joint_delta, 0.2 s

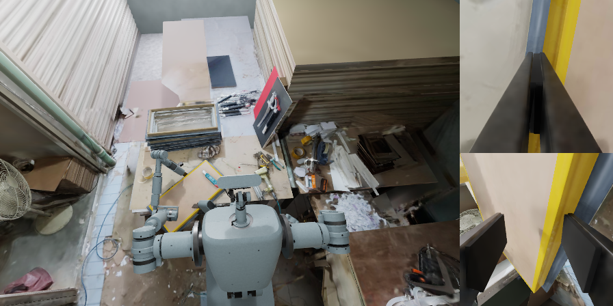R joints 145 -103 -143 -90 19 63 93, 255 243 58, 28 71 -64, -46 -49 -74, 51. L joints -148 -85 97 -94 -34 114 21, 512 335 39, -4 -40 -91, -64 -70 34, 0. Camera -104 47 1375, 50 -3 -87, -7 -100 -1

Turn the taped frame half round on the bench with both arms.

R496496494503499494501499 L500495485509475496515500
